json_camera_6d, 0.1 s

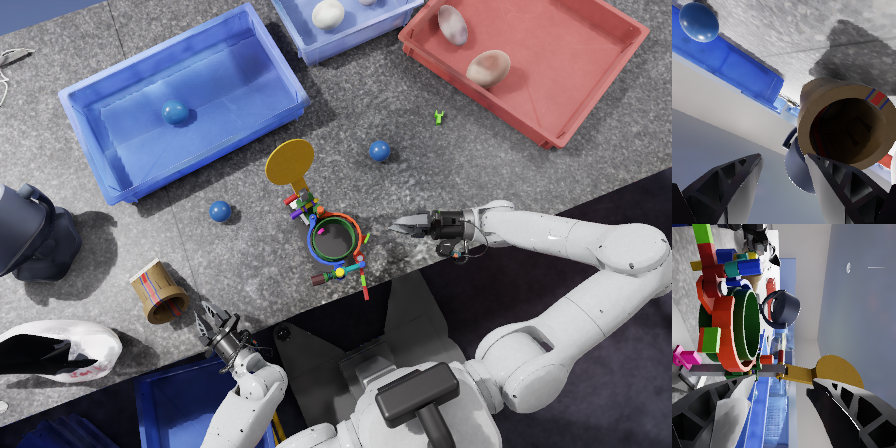R 145 -2 1060, -100 1 3, -3 -28 -96, 44. L -348 222 1117, -69 -65 32, -56 76 32, 31. Camera 1257, 0 -24 -97
{"right": {"position": [0.145, -0.002, 1.060], "rotation": [-0.003, 0.959, -0.284, -0.035, -0.284, -0.958], "gripper": 0.044}, "left": {"position": [-0.348, 0.222, 1.117], "rotation": [0.450, -0.047, 0.892, -0.563, 0.760, 0.324], "gripper": 0.031}}

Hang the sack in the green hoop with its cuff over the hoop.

{"right": {"position": [0.145, -0.002, 1.060], "rotation": [-0.003, 0.959, -0.283, -0.035, -0.283, -0.959], "gripper": 0.043}, "left": {"position": [-0.353, 0.226, 1.119], "rotation": [0.423, -0.051, 0.905, -0.565, 0.765, 0.308], "gripper": 0.032}}
